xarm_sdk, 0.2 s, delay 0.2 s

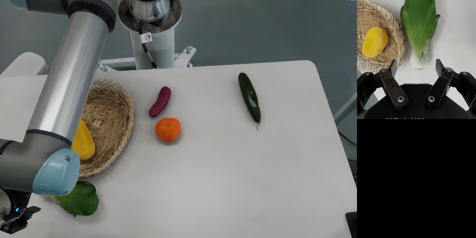R 746 77 100, -41 -4 -91, 91 9 -41, 77. Camera 789 446 869, -42 -17 -89, -40 92 2
arm.set_servo_cartesian([746.3, 76.7, 100.4, -155.9, 0.3, 95.6])
arm.set_gripper_position(748)

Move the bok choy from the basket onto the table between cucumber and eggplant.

arm.set_servo_cartesian([736.9, 74.6, 57.9, -156.0, -0.1, 95.3])
arm.set_gripper_position(580)
